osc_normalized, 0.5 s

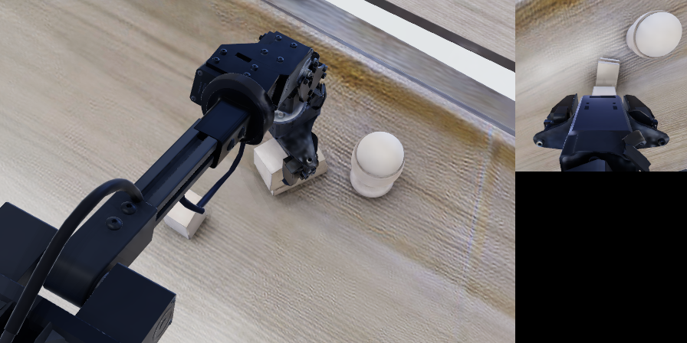R 352 20 69, 2 1 -100, -42 -91 -2, 55. Camera 82 -123 750, 33 20 -93, 52 -86 0

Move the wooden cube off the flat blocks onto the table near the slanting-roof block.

[0.021, -0.003, -0.061, 0.007, 0.014, 0.004, 0.45]
